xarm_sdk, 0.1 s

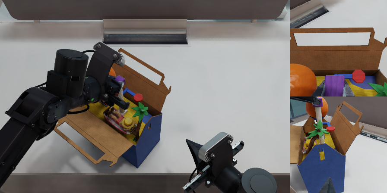R 241 -91 272, 77 60 -21, 61 -79 0, 0. L 386 86 318, 63 -49 -60, -61 -79 0, 22. Camera -3 10 867, 53 1 -85, 1 -100 -1
right.set_servo_cartesian([240.8, -90.7, 271.8, 179.3, -78.2, 38.4])
right.set_gripper_position(0)
left.set_servo_cartesian([386.2, 85.6, 318.3, 179.8, -53.3, -37.4])
left.set_gripper_position(213)

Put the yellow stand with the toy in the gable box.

right.set_servo_cartesian([240.8, -90.7, 271.8, 179.2, -78.2, 38.6])
left.set_servo_cartesian([395.4, 89.7, 297.1, 183.7, -54.7, -38.6])
left.set_gripper_position(0)
